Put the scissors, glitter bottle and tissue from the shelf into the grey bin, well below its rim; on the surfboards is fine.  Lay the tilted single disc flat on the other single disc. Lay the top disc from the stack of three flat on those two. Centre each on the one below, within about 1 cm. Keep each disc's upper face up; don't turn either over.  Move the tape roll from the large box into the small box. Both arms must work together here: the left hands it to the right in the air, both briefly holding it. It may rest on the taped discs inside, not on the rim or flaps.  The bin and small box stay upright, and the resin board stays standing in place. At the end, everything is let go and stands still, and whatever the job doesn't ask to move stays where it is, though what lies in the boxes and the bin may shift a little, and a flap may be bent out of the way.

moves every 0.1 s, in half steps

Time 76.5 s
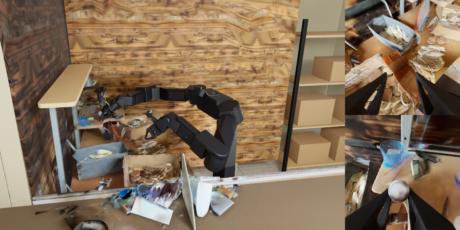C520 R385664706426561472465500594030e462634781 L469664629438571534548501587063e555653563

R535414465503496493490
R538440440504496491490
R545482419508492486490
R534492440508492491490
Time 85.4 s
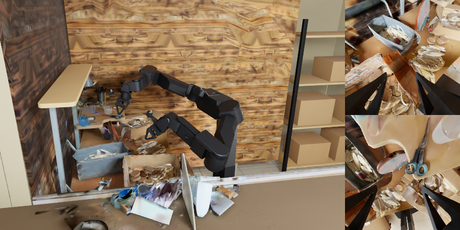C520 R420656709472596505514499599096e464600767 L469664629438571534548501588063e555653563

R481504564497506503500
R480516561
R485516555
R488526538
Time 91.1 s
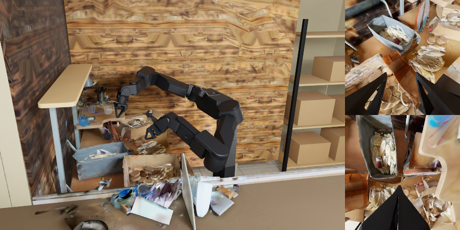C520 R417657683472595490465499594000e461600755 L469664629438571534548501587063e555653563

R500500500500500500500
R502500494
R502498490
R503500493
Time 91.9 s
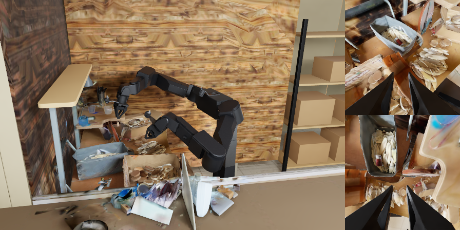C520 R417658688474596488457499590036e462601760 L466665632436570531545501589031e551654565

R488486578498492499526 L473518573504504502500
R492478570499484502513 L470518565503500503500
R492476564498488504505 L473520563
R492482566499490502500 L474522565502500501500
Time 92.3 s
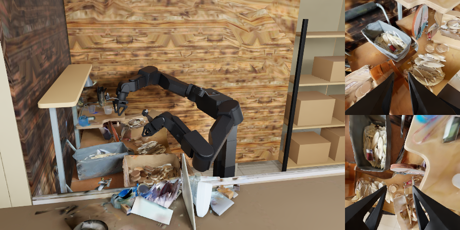C520 R415657701475596486449500586055e466602774 L460667645433568532545502590030e538657571

R494482569499486502500 L464524559
R492480566497490501500 L472524562503500499500
R490480570497490501500e534492553 L468524560503498499500
R488480569499488502500e535490550 L466526559502496501500
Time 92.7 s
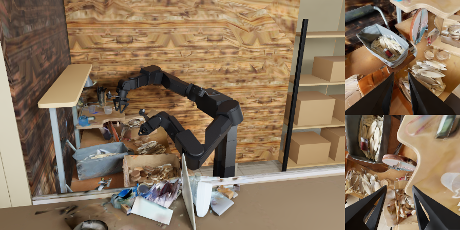C520 R415657711478596484439499579055e470603783 L455670654432566531542502591030e529659578

R486476568499494502500 L469526558
R481480570497494503500 L472528562503498499500
R481484575497488503500 L464528559502494501500
R480484572497492501500 L472530560
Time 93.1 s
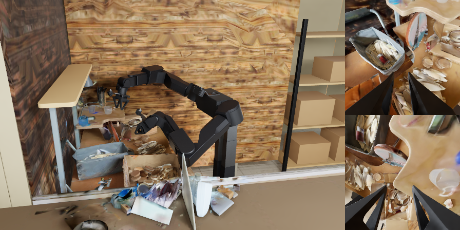C520 R414656723480596481430499572055e475604791 L448673664429564529539502592030e519662587

R477484575497494503500 L472530562503498499500e462532558
R478484573497488503500 L465530557504494502500e463534561
R479484571497494501500 L472534560506498496500
R475486574497494503500 L470530557501498498500
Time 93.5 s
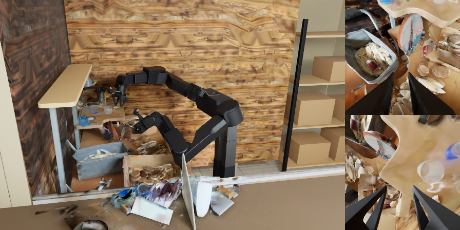C520 R411656736482596479424500565055e479607798 L443677676428563530539500592030e512666598

R477490575497488503500 L462526553500494500500
R476494572497494501500 L468530554501496498500
R472498575498494499500 L472532551502498501500
R474504576498486499500 L470540540
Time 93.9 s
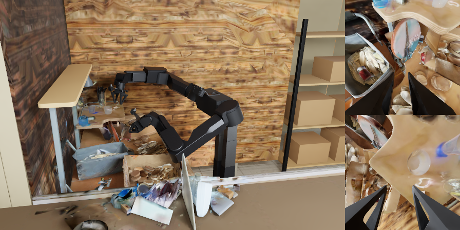C520 R407655748484596477414498552055e480609800 L435680686425560528536501593030e506667608

R477508570498494499500 L477542529
R475508574496496498500 L482544532
R478506573498486499500e491498490 L488546543502502496500e495534541
R474506570499494497500e487496484 L494550543502502494500e495536541
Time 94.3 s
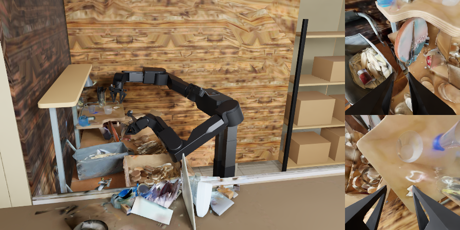C520 R404658761488596475409500542055e479611800 L430682685423559525533503594030e506668610

R500500500500500500500 L500500500500500500500 B500500500
R500500500500500500500 L500500500500500500500
R509500499501490498500 L503500508
R493494517 L506500502
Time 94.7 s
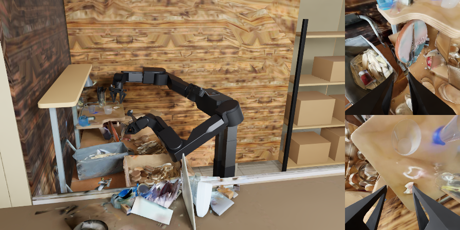C520 R404658763489596475409500541055e479610799 L430681684423558525533504594030e506667609

R496496505 L504500502
L504500506
L503500503
L503500508e497496501
L505498518502504501500e493482501
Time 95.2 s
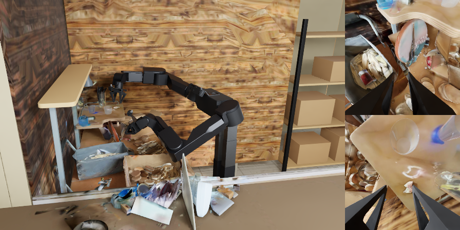C520 R403658763489596475409501542055e479610799 L430682685423559525533503594030e505666609

L506496531504508500500e486464503
L505490535502510501500e481444503
L505490533502508501500e478432506
L507498529500506500500e479426508
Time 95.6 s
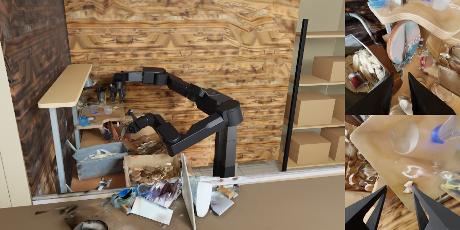C520 R403658763489596475409501542055e479610799 L431682690425559531537498593030e502656610

L508502523498504499500e480424511
L507508514496502498500e483424514
L506506507494498499500e487428516
L505508498492496499500e488438517
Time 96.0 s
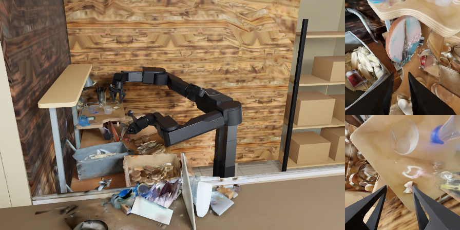C520 R403658763489596475409501542055e479610799 L431683690426560528534498594030e500642611

L506506501494498499500e492452514
L506504502e496470509
L504500506e497488507
L505500509
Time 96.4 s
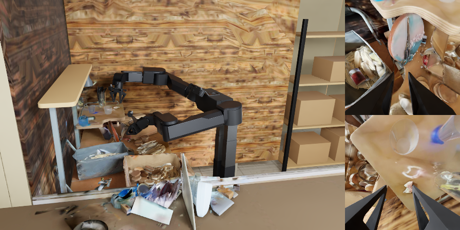C520 R403658763489596475409501542055e479610799 L431684689425561526533500594030e499637612

L504500511
L504500511
L504500511
L504500511
L504500511
L505500509
L504500506
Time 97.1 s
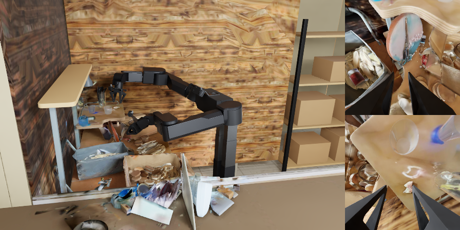C520 R403658763489596475409501542055e479610799 L432684690425561527534500594030e499637613

hold
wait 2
L491516505
L483532508
L476546505
